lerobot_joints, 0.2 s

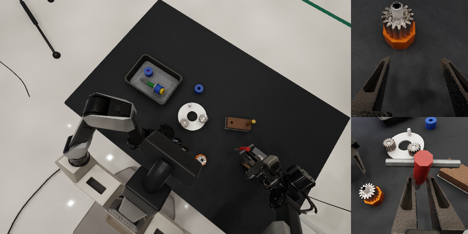R joints -11 86 -60 3 70 -47, 376 -214 180, 30 89 -35, 92 -36 -12, 15. L joints -57 108 -39 -48 -9 33, 230 -58 56, 14 -84 -53, -98 -18 1, 60. Camera 208 -21 855, 18 13 -98, 59 -80 0
{"right_j1.pos": -11.4, "right_j2.pos": 86.1, "right_j3.pos": -59.8, "right_j4.pos": 2.8, "right_j5.pos": 69.7, "right_j6.pos": -46.7, "right_grip.pos": 15, "left_j1.pos": -56.5, "left_j2.pos": 107.9, "left_j3.pos": -38.9, "left_j4.pos": -47.7, "left_j5.pos": -9.0, "left_j6.pos": 32.6, "left_grip.pos": 62}

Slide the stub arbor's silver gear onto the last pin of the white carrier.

{"right_j1.pos": -11.4, "right_j2.pos": 86.1, "right_j3.pos": -59.8, "right_j4.pos": 2.8, "right_j5.pos": 69.7, "right_j6.pos": -46.7, "right_grip.pos": 0, "left_j1.pos": -59.0, "left_j2.pos": 108.7, "left_j3.pos": -53.3, "left_j4.pos": -31.3, "left_j5.pos": -5.4, "left_j6.pos": 33.4, "left_grip.pos": 62}
